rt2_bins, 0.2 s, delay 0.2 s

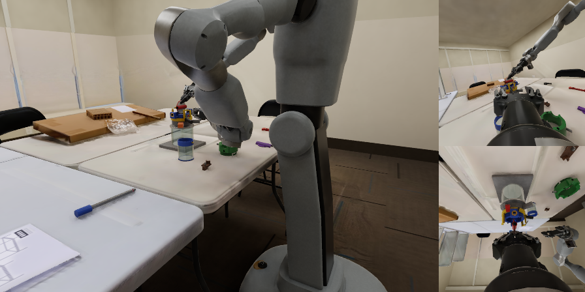R 519 2 197, 4 88 -47, -100 5 1, 4. L 356 81 187, 79 -61 1, -61 -78 -16, 67. Camera -246 975 371, 49 -82 -29, -86 -51 0

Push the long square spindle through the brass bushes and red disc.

0 128 128 125 128 128 128 255 128 128 128 128 128 128 84
